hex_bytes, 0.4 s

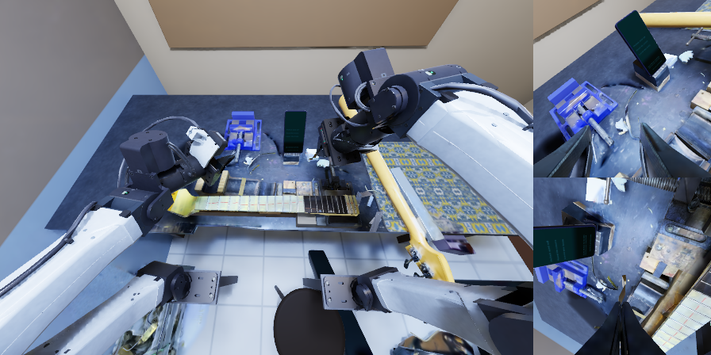R 136 354 276, -21 91 36, 19 40 -90, 3. L -120 369 291, 57 38 73, 69 26 -67, 40. Camera 570, -2 87 50, 100 2 0

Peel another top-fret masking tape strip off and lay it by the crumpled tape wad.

5DF6348E37C46576A6FFF87E8AD9137338F692A974
